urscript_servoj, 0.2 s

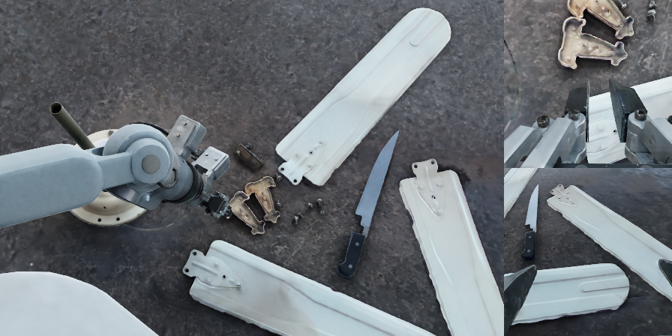R joints -114 72 27 122 12 -14 2, 289 -200 208, 79 15 -60, 16 -99 -3, 101. L joints 68 -43 0 -99 -89 41 -30, 342 219 84, 23 -28 -93, 7 -95 30, 17. Camera 111 -15 1172, 28 21 -94, 60 -80 0
servoj([-1.9963, 1.2516, 0.4694, 2.1268, 0.2128, -0.2445, 0.0403]) # right
rq_move(0) # right
servoj([1.1862, -0.7439, -0.0010, -1.7205, -1.5562, 0.7193, -0.5218]) # left
rq_move(212) # left

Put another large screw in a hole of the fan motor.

servoj([0.9485, -0.7508, 0.2025, -1.5998, -1.7052, 0.7444, -0.5457]) # left
rq_move(213) # left
